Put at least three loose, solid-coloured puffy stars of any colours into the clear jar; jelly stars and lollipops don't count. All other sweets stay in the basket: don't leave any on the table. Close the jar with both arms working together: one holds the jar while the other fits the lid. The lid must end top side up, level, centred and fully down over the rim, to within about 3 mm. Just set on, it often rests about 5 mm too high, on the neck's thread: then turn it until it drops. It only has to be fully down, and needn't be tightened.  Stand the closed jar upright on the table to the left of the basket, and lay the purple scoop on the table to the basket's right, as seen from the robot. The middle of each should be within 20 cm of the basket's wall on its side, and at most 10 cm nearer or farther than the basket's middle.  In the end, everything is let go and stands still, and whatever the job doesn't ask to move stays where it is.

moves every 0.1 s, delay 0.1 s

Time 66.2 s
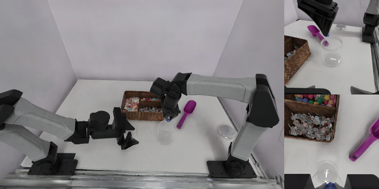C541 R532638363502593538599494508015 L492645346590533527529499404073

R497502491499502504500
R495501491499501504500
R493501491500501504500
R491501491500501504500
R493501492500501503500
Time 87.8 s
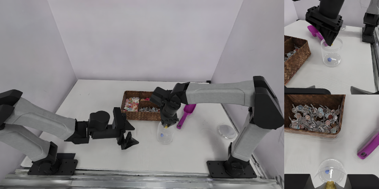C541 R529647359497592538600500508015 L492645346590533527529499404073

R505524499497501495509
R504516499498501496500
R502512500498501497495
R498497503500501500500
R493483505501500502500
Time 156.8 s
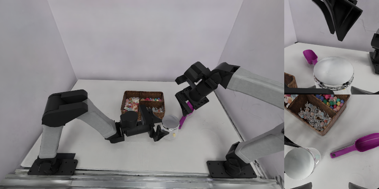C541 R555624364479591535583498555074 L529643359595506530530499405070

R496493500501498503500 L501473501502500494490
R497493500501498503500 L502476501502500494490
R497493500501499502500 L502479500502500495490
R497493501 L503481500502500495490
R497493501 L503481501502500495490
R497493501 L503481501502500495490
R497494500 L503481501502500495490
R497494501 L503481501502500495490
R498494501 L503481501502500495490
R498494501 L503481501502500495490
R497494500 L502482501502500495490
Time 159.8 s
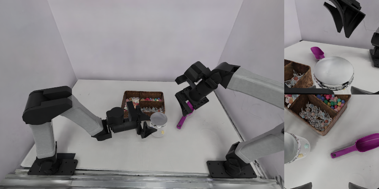C541 R555623364479591535583498556074 L512641361595507530530498405070

R497494501 L467506498499505504490
R498494501 L467508497499505504490
R498494501 L463508496499506504490
R497494501 L454508498499505505490
R497494500 L468506496499505503490
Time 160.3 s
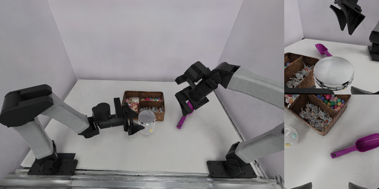C541 R555623364479591535583498556074 L497639364596510528528498404070

R497494500 L469505494499506503490
R498494501 L464508494498506504490
R498494501 L455508497498505504490
R498494501 L455505497499506503490
R497494500 L455506495498507504490
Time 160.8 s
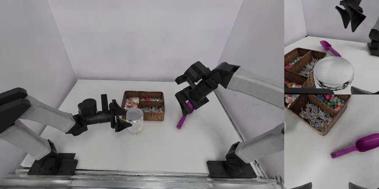C541 R555623364479591535583498556074 L482638366596512527527497404070

R497494500 L456507492498508504490
R497494501 L457506492499509503490
R498494501 L458505493499509502490
R498494501 L460506493499509502490
R497494501 L465502498500507501490
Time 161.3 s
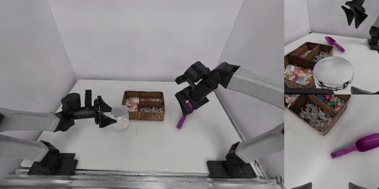C541 R555623364479591535583498556074 L463636370595515526527496404070

R497494500 L468498504502505500490
R497494500 L470493511503503500490
R498494501 L480491509504504499490
R498494501 L483491516505501499490
R498494501 L480498521502499499490
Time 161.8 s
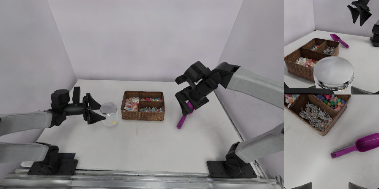C541 R555623364479591535583498556074 L450635375595516528528496404070

R497494501 L475506528499495499490
R497494500 L478510533498493499490
R497494500 L482509536498492498490
R498494501 L486507534498492498490
R498494501 L490510536497491497490
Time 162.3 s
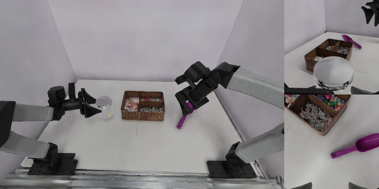C541 R555623364479591535583498556074 L441636388592514538538499408069

R498494501 L494514539496490496490
R497494501 L495516534494490497490
R497494500 L495523529492491497490
R497494500 L496527528494492497490
R498494501 L497533524494494498490
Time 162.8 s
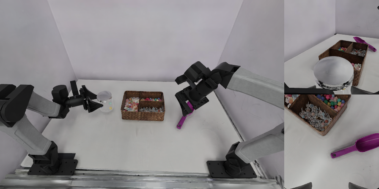C541 R555623364479591535583498556074 L439640401588509546546501411069

R498494501 L498537516492495499490
R498494501 L498527508494497499490
R497494500 L499523502494498499490
R497494500 L499522498494499499490
R497494501 L499525495493499499490
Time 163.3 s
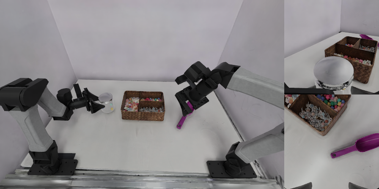C541 R555623364479591535583498556074 L439648406586509550550499413069

R498494501 L499522494493499500490
R498494501 L499521493493499500490
R497494501 L499521492493499500490
R497494501 L499516496495499500490
R497494500 L498508499498500500490
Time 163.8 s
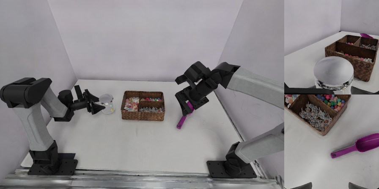C541 R555623364479591535583498556074 L439651407586510550550498413069

R497494501 L498507499
R498494501 L498507499
R498494501 L498508498
R497494501 L498508498
R497494500 L498508498
R497494501 L498508498497500500490
R498494501 L498508498497500500490
R498494501 L498508498
R497494501 L498508498
R497494500 L498508498
R497494500 L499508498
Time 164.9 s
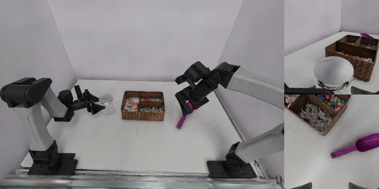C541 R555623364479591535583498556074 L438651407586509550550499414069

R498494501 L500507498
R498494501 L500505498
R498494501 L500504498
R497494500 L500504498
R497494500 L500504498
R497494501 L500504498
R498494501 L500504498
R498494501 L500504498
R498494501 L501503498
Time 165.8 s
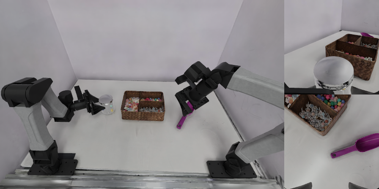C541 R555623364479591535583498556074 L438652407586510550550498414069

R497494501 L501503499
R497494500 L501503499
R498495500 L501503499
R498496500 L501503499
R498496500 L501503499
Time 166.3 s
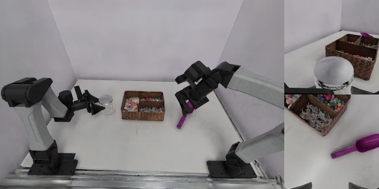C541 R555623364478591535583498556074 L438652407586510550550498414069

R498496500 L500503499
R498496500 L500503499
R498496500 L500502499
R499497500 L500502499
R499498500 L500502499
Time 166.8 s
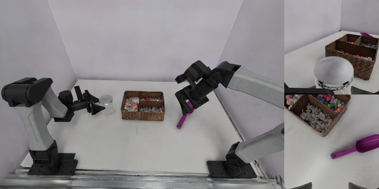C541 R555622364478591536583498556074 L438652407586510550550498413069

L500502499
L500501500
L500499500500500500490
L500499500500500500514
L500499500500500500505
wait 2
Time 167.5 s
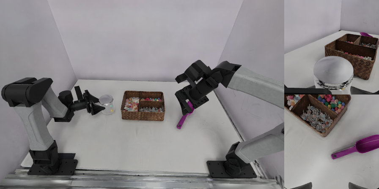C541 R554622364477591536583499556074 L438652406586510549550497413072

L500498501
L500498501
L498499496
L496501491500500500500
L491501488
L487499486
L481495484
L477492481503501501500
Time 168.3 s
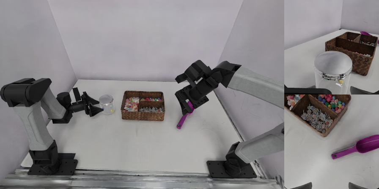C541 R554622364477591535583499556074 L435654404586512550551494414072

L476488480504502501500
L479487481506503501500
L484487483507503501500
L488489485506503501500
L491490487505503501500
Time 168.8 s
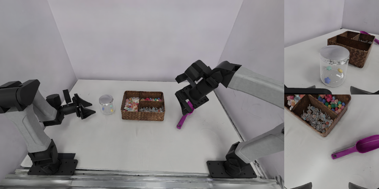C541 R554622364477591536583499556074 L425653399585512551552493415072

L493491489505503501500
L494491490506502501500
L495492491505502501500
L497492495505502501500
L498491500506501501500
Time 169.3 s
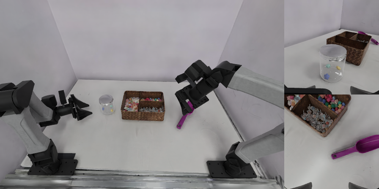C541 R554622364477591536583499556074 L421652396586511550551493414072

L499491504506501501500
L499492504504500501500
L499494503
L499494503503500501500
L499494503503500501500
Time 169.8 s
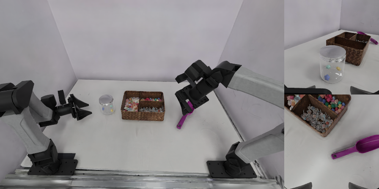C541 R554622364477591536583499556074 L421651396586510549550495414072

L499494503503500501500
L498494503503500501500
L498493503503500501500
L499493504504500501500
L498492504505500501500
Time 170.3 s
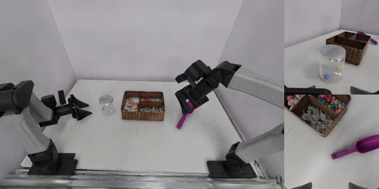C541 R554622364477591536583499556074 L421652396586510549550494414072

L498492504505500501500
L499494503503500501500
L499494503
L499494503503500501500
L499493504504500501500
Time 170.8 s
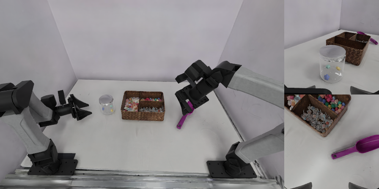C541 R554622364477591536583499556074 L421651396586510549550495414072

L499493504504500501500
L499493504504500501500
L499494503503500501500
L499494503503500501500
L499494504503500501500
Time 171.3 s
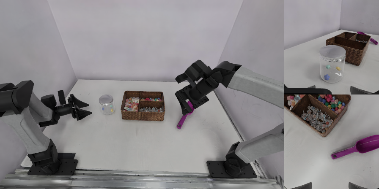C541 R554622364477591536583499556074 L421651396586510549550495414072

L499493504504500501500
L499493504504500501500
L499494503503500501500
L499494503503500501500
L499494503503500501500
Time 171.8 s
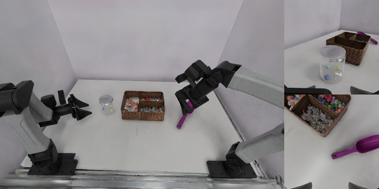C541 R554622364477591536583499556074 L421651396586510549550495414072

L499493504504500501500
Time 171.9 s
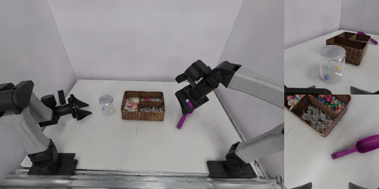C541 R554622364477591536583499556074 L421651396586510549550495414072

done
